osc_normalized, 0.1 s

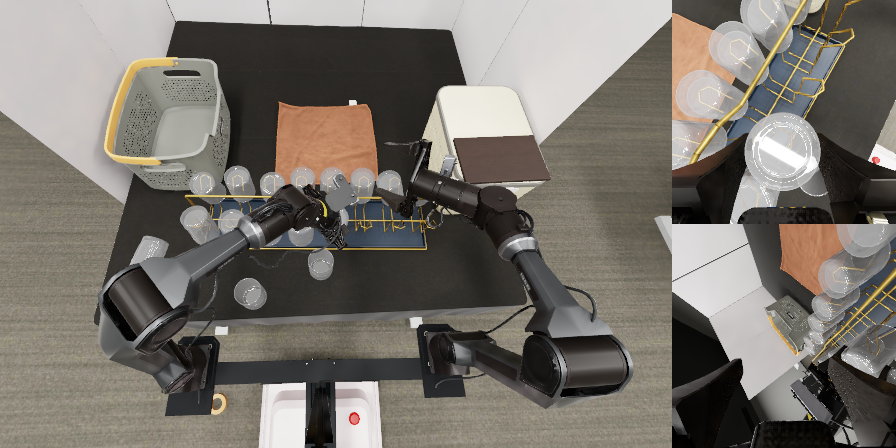R 357 -150 312, 61 72 -34, -58 12 -81, 97. L 302 -42 185, 29 -36 -89, -88 -46 -10, 65. Camera 0 0 850, 40 -6 -92, -5 -100 4

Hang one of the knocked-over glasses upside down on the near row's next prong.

[-0.012, 0.015, 0.002, 0.000, -0.001, 0.016, -0.95, 0.004, 0.000, -0.040, 0.000, 0.000, 0.000, -0.08]
